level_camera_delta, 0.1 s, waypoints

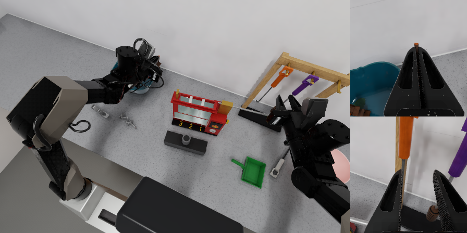R 342 441 267, 7 15 99, 100 -6 -7, 33. L -72 479 468, 46 29 84, 83 22 -52, 4. Camera 727, 0 91 42, 100 0 0

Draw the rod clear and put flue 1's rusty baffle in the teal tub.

R485493514501506507501 L472521521499500500496
